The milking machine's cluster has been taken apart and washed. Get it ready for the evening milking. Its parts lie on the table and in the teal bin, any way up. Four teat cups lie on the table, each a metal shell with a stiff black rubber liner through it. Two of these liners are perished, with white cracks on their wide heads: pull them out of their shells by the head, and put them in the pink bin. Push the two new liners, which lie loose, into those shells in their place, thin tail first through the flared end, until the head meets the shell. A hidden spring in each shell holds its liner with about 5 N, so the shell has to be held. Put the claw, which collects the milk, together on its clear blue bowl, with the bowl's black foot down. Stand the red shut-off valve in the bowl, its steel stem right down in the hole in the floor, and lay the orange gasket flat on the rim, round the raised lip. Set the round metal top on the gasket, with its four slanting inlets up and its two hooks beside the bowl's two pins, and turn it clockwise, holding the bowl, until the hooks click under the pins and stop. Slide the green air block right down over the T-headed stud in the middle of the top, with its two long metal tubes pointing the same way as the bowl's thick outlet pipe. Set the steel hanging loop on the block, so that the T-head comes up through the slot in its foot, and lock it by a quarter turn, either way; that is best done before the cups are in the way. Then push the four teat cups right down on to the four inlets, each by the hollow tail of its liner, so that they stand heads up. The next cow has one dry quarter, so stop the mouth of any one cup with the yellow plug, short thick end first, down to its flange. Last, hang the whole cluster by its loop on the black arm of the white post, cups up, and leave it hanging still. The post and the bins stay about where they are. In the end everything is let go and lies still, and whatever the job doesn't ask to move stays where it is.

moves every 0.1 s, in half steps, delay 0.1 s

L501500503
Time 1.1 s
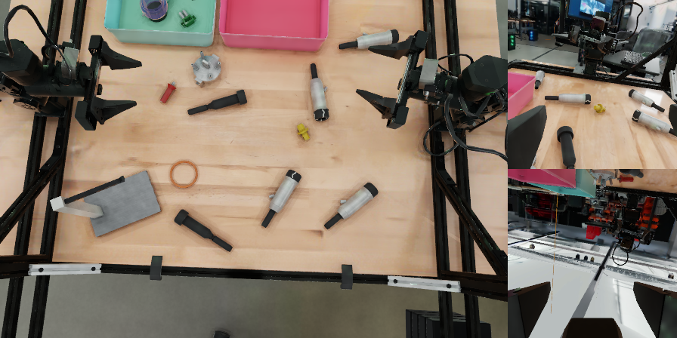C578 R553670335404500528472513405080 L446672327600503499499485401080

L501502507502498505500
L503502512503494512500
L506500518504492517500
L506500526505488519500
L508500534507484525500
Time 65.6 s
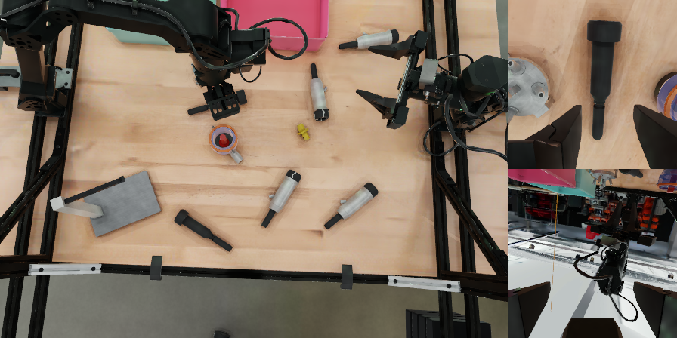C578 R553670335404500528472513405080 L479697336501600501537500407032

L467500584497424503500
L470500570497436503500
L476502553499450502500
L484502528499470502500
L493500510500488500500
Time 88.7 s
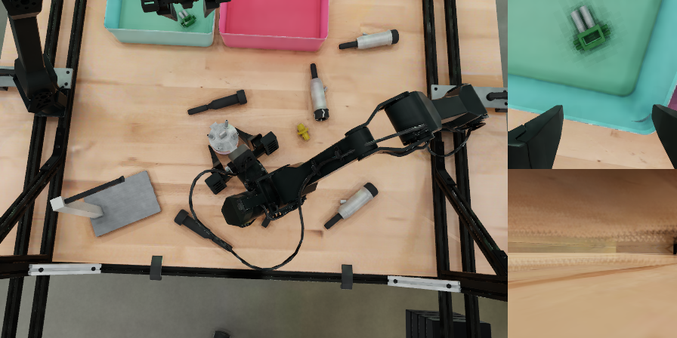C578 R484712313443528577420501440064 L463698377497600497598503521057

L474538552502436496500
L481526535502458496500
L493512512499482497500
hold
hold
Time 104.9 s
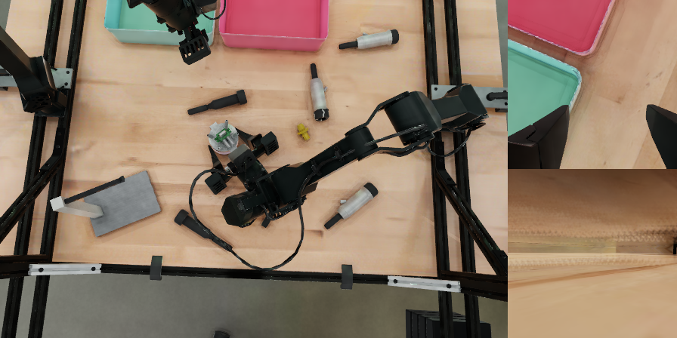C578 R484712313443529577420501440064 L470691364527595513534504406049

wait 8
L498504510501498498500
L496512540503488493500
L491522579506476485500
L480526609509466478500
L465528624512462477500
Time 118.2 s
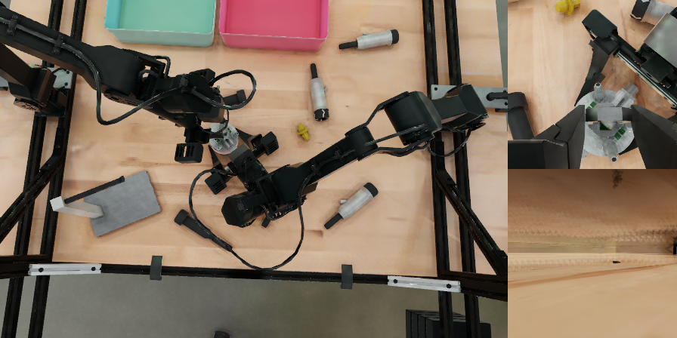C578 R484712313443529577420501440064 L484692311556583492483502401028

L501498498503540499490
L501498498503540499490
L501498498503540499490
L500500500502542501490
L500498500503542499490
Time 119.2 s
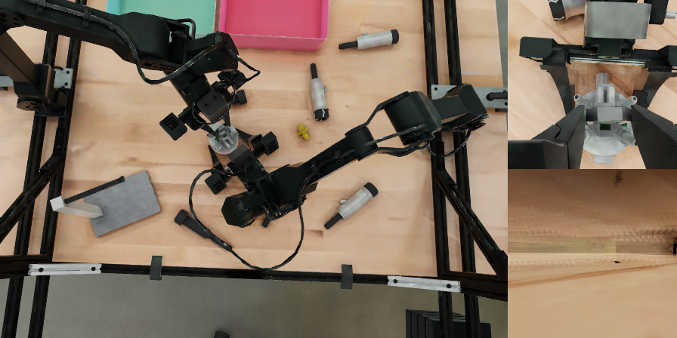C578 R484712313443529577420501440064 L485692310537583458423502436028

hold
hold
hold
L502498501500500500516
L500502500500500500516
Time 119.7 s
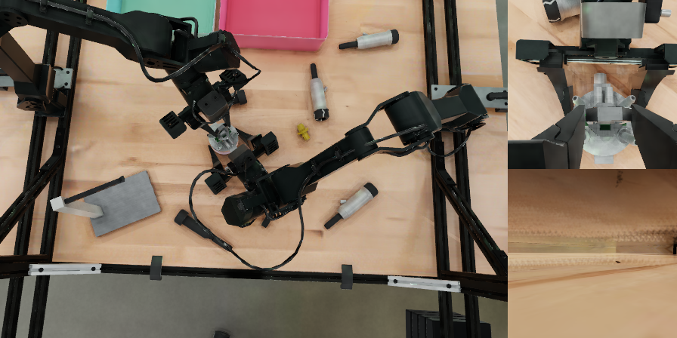C578 R484712313443529577420501440064 L485692310536583458422502437028

L500500500500500500514
hold
hold
hold
hold
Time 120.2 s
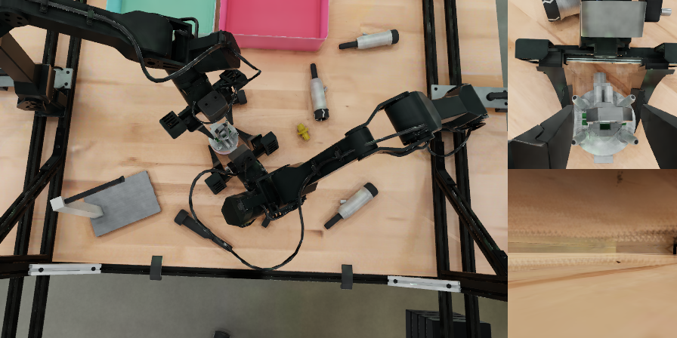C578 R484712313443529577420501440064 L485692310536583458422501437042

L487472514
L472446531
L479442524
L491456507
L499478497
L500492500
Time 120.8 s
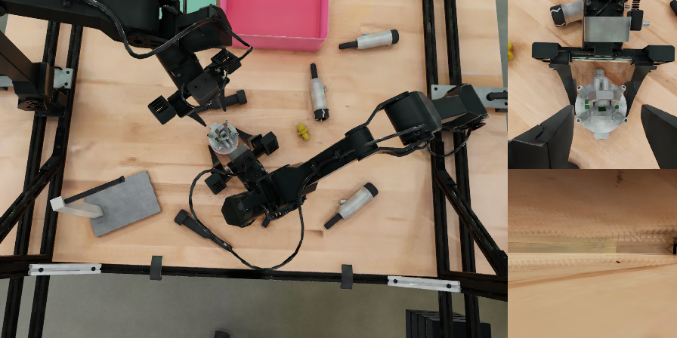C578 R484712313443529577420501440064 L482681313536583458422502437042

hold
hold
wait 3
R500500500500500500517
R500498500500500500517
R500500500500500500515
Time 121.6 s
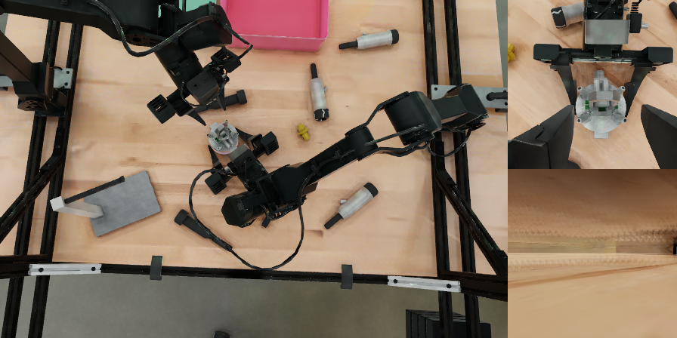C578 R484712313443529577420501440071 L482681313536583458422502437042

hold
hold
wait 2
R523470471
R546440441
R535438454
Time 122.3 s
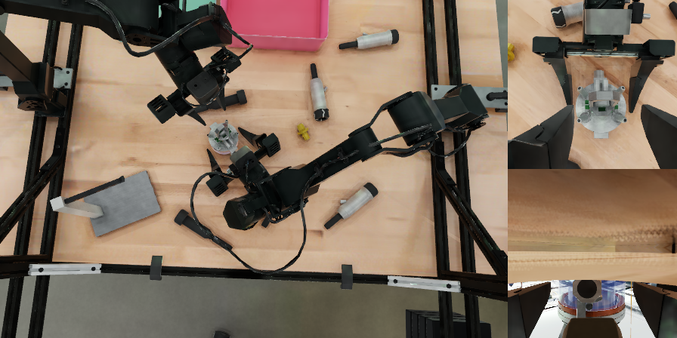C578 R487708309443529577420501440079 L482681314536583458422502437042

R514454488
R500434504
R502406501
R501392498
R500392500
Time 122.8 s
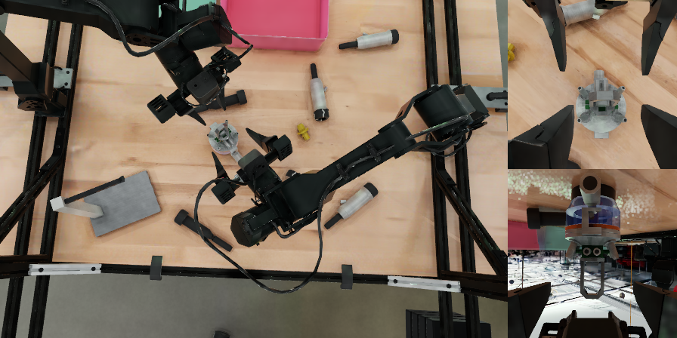C578 R490690305443528577420501440079 L482681314536583458422502437042

R502390501
R502392501
R501436503
R500480500
hold
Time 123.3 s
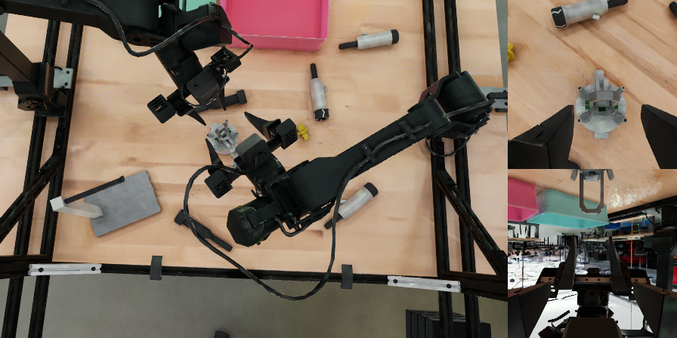C578 R489667305443528577420500440079 L482681314536583458422502437042

hold
hold
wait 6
R500504500498500499500
R500512500489500500500
R501526498478500501500
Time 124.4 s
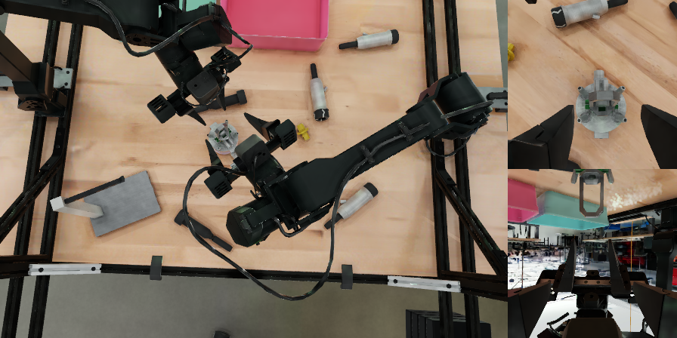C578 R489669305443529577420500440079 L482681314536583458422502437042

R500538496467500501500
R503550493461502501500
R508560491452506499500
R514566487444510500500
R521568481438516498500
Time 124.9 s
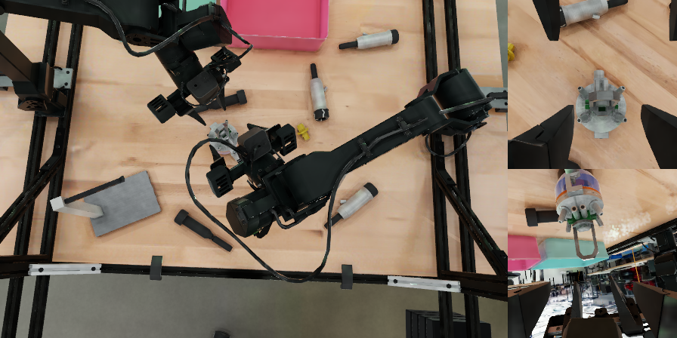C578 R491681304446553565418481447079 L482681314536583458422502437042

R529570478433522494500
R539566475432528491500
R546562469431532488500
R550556465435538485500
R553548462437542480500
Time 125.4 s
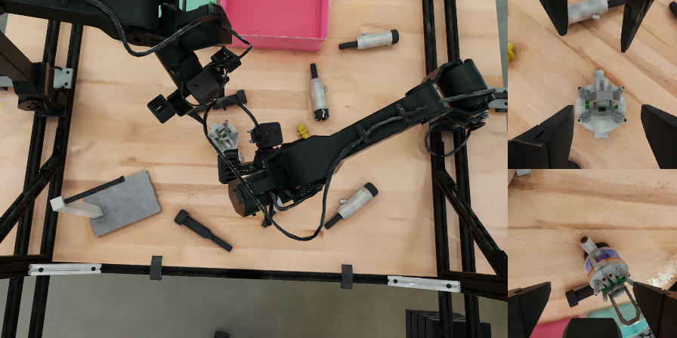C578 R501697297464586537407467485079 L482681314536583458422502437042

R556538461440544477500
R556530461446544475500
R554520464452544475500
R549512466458540476500
R543506470466534477500
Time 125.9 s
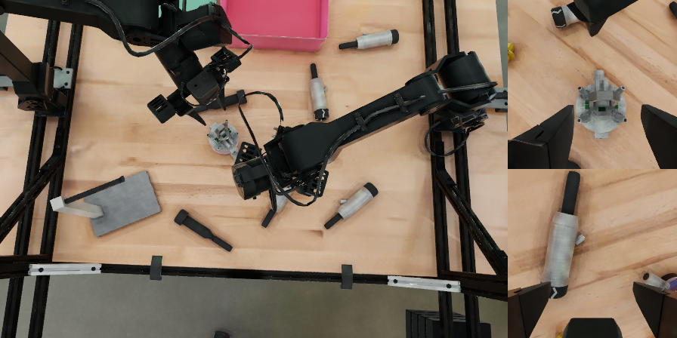C578 R514704287490599502407490535079 L482681314536583458422502437042

R533502473474528480500
R525500482480522485500
R515498491489514491500
R506498496495506496500
hold
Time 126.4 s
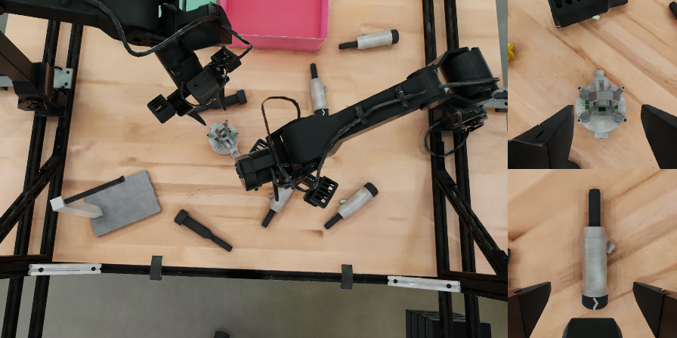C578 R520704282502599486416509553079 L482681314536583458422502437042

hold
hold
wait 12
R500512500500500500477
R499526497500500500477
R500530496500500500486
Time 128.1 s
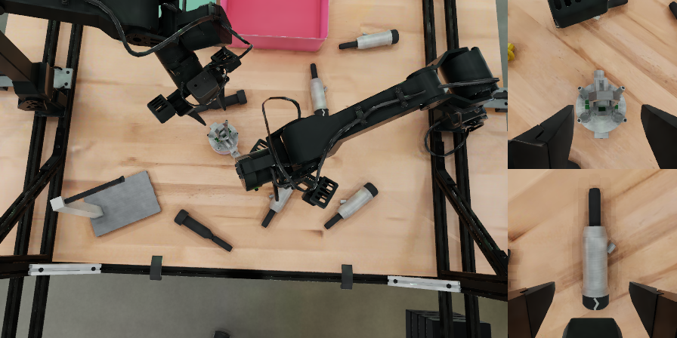C578 R520705281502599486416509553065 L482681314536583458422502437042

R500528494
R500528496
R500530496
R500530496
R500530496
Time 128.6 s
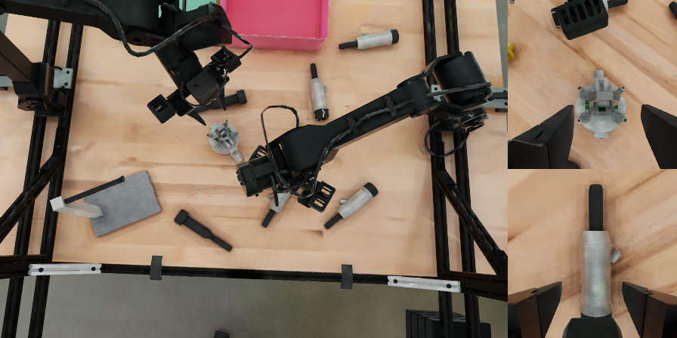C578 R521713280502599486416509553057 L482681314536583458422502437042

R500524496
R500512496500500500460
R501504498500500500460
R500502500500500500460
R502500501500500500471
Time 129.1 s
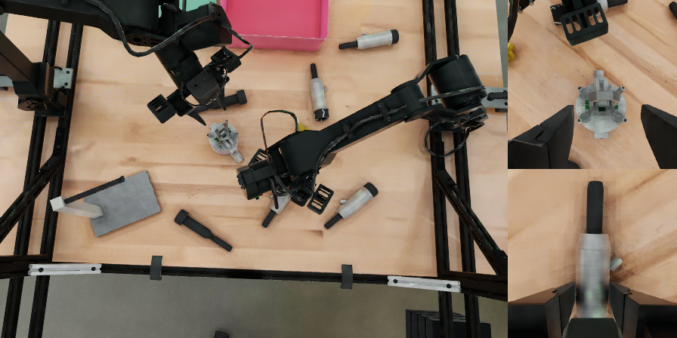C578 R521716280502599486416509553030 L482681314536583458422502437042

R503500499500500500471
R500502500500500500471
R502456501
R502410501
R500430500
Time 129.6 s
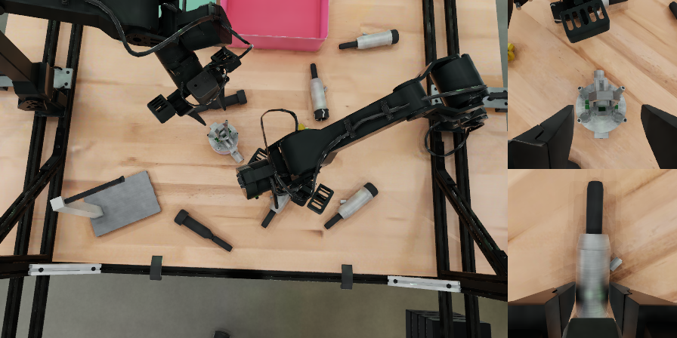C578 R520712280501599486416509553030 L482681314536583458422502437042

R498476499
hold
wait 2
R500496500499498502490
R497494503502494505490
R496490505503486512490
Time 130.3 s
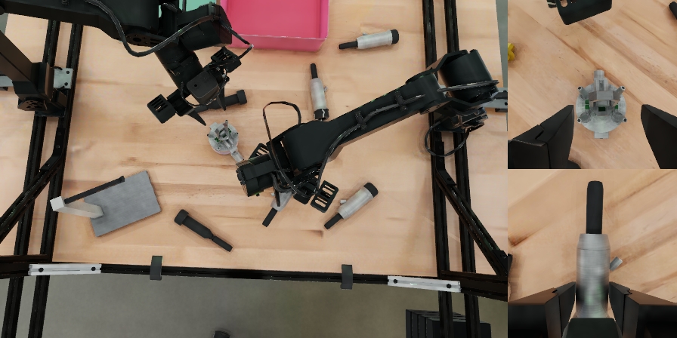C578 R521705280501599486416509553030 L482681314536583458422502437042

R493486510507480518490
R490480513509474525490
R490476518512470529490
R490472519515466532490
R488468523519464536490
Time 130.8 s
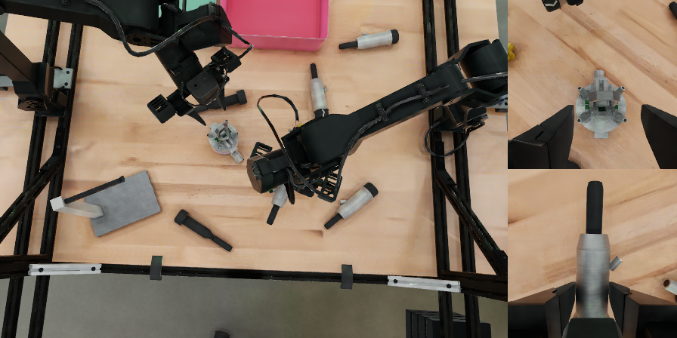C578 R519702283485598491407489534030 L482681314536583458422502437042

R492462525522462540490
R493458527526462541490
R496454531530462541490
R497450533534464543490
R503448534539466542490
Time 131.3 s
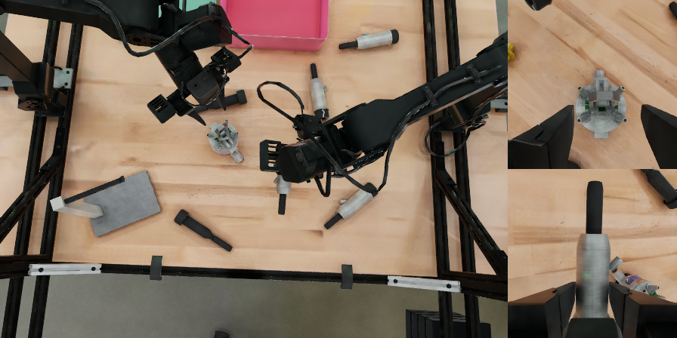C578 R517693291454589500411454496030 L482681314536583458422502437042

R507448535539470540490
R510446539542474539490
R515450541544478536490
R519452543544482534490
R523454542543486531490
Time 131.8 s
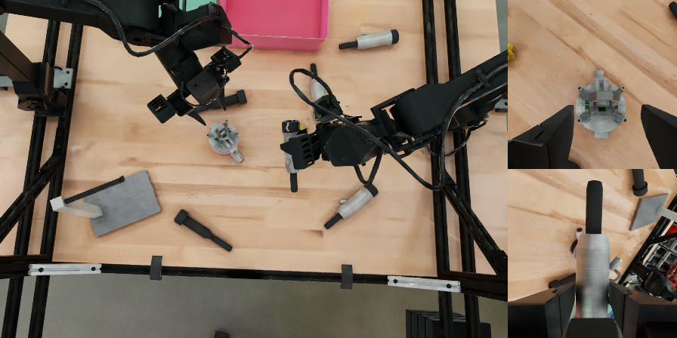C578 R519679302424563513439436452030 L482681314536583458422502437042

R529456540540490530490
R530462541537496524490
R529468538536498524490
R530474537533500518490
R528478531528502516490
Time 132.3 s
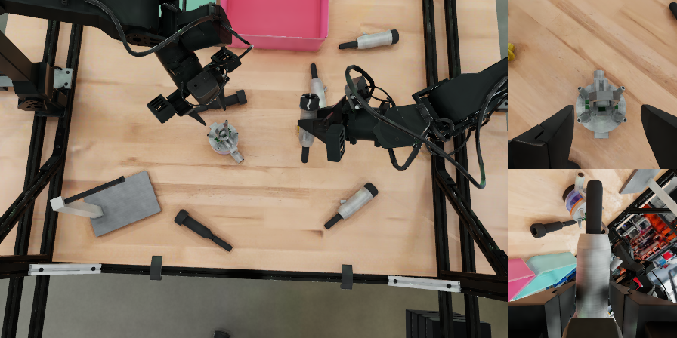C578 R524670311412541523455443431030 L482681314536583458422502437042

R525482528523504512490
R520488524518502510490
R516490518513502505490
R509494508507502503490
R505496504
